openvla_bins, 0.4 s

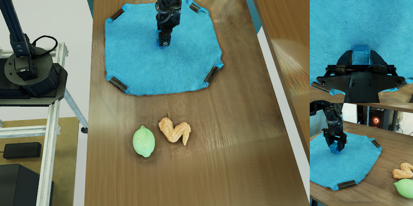R 21 -167 648, 2 43 90, -6 -90 43, 37. Camera 530, -1 -45 -89

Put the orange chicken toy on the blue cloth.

127 124 104 128 128 132 255
